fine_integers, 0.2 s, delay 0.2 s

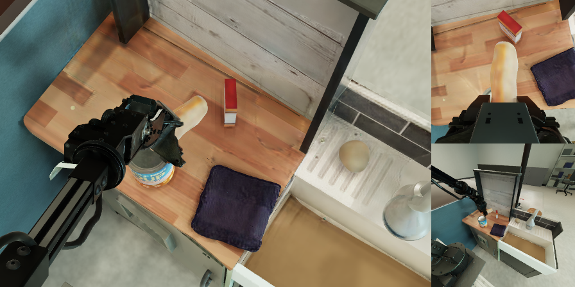R 267 72 130, 30 5 -95, -22 -97 -12, 33. Camera 88 -124 825, 28 18 -94, 53 -85 0
26669,7197,13045,-29990,3558,-4564,3299

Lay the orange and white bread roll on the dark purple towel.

24560,2413,13242,-29889,3678,-4787,3104
